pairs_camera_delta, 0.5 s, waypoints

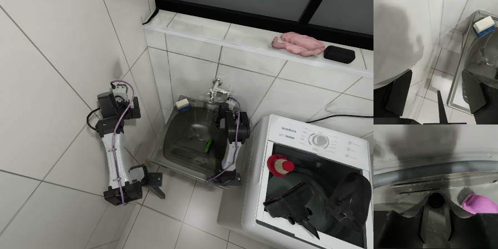R 283 -85 1163, 42 -45 79, 88 41 -23, 25. L -287 -75 812, 1 -47 89, 100 1 -1, 87. Camera 985, 0 -50 -87

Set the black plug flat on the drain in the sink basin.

R: position x=-34 y=+33 z=-44 rotation rx=+7.8 ry=-1.8 rz=+4.8 grip=-25 | L: position x=+0 y=+0 z=+0 rotation rx=+0.0 ry=+0.0 rz=+0.0
